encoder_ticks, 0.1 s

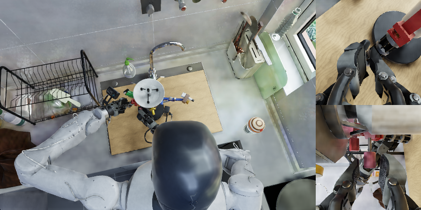R joints -53 -71 10 -102 31 -1 -36, 386 157 145, 74 67 0, 0 0 -100, 29. L joints -1 -16 29 -103 3 -15 2, 451 235 99, 57 -65 -51, -62 -74 26, 0. Camera 50 48 1243, 32 1 -95, 1 -100 -1
1448,1245,2163,886,2404,2042,1643,29,2032,1868,2373,871,2085,1880,2069,0

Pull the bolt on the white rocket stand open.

1448,1245,2163,886,2404,2042,1643,30,2067,1828,2381,881,2075,1893,2122,0
